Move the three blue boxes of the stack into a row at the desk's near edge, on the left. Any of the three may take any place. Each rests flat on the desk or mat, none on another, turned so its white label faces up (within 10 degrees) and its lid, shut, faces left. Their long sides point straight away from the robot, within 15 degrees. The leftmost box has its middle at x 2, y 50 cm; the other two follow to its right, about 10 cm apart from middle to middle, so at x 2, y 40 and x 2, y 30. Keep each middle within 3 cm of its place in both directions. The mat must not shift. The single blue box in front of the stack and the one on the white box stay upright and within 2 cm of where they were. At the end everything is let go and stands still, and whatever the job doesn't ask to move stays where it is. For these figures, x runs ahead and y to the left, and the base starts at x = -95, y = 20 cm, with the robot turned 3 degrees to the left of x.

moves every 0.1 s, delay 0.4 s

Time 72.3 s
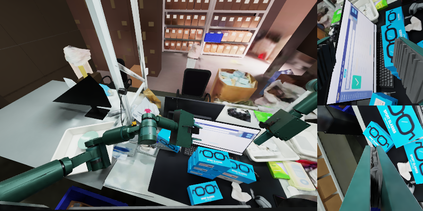C544 R612621311457588478556545570000e673601288 L551622324580559514480548414052e430612303 E500545

R500517500e502518502 L500518500e501519502
R500519500e502519502 L500519500e501520502
R500519500e501519501 L500518501e501519501
R500517500e502518502 L500517500e502519502
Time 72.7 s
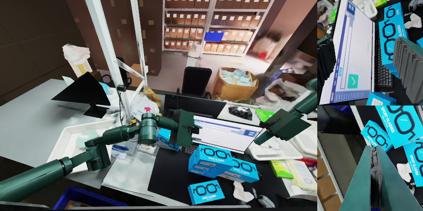C544 R612620310457588478556545570000e674601288 L551622324580559514480548414052e430611303 E500545

R500518500e502520503 L500519500e502521502
R500518500e501519501 L500519500e501519501
R500517500e502518502 L500517500e502520503
R500519500e503520503 L500518500e502521503
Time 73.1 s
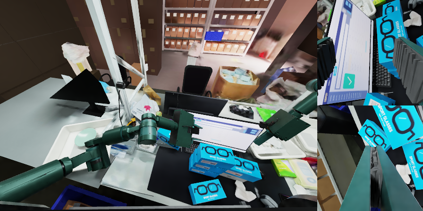C544 R612620310457588477556545570000e673600288 L551622324580559515480548414052e430611303 E500545

R500519500e502519501 L500518500e502520502
R500519500e500519500 L500519500e501519500
R500517500e501518502 L500518499e502519502
R500518500e502519502 L500518500e502520502
